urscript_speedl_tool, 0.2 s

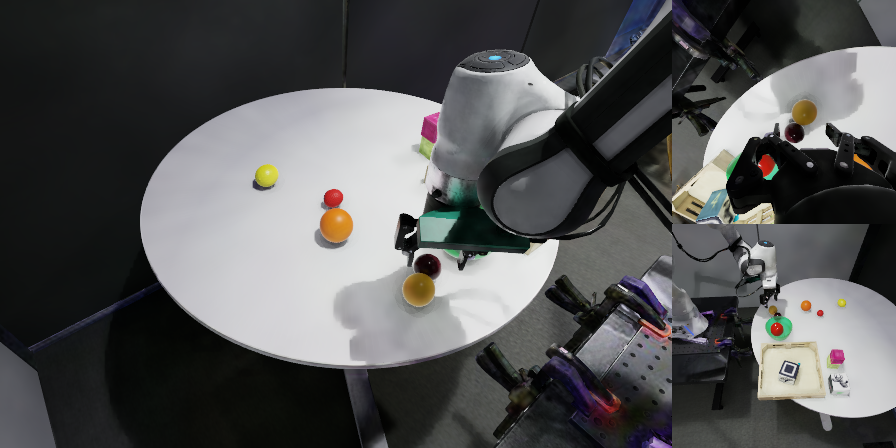R 173 505 413, 1 100 0, -100 1 8, 82. Camera 603, 1 70 71, 100 -1 0

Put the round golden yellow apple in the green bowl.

speedl(in_tool([0.019, 0.015, 0.012, 0.00, 0.00, 0.00]), a=5)
rq_move(19)
